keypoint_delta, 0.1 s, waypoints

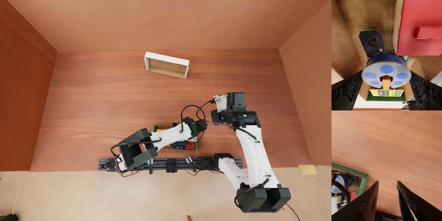R 255 728 206, -10 94 34, 96 0 29, 39. L 54 839 104, -19 98 0, -2 -1 -100, 91. Camera 878, 0 95 30, 100 0 0

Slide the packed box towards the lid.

R500500500496500498504500501 L502486502501500504500500495
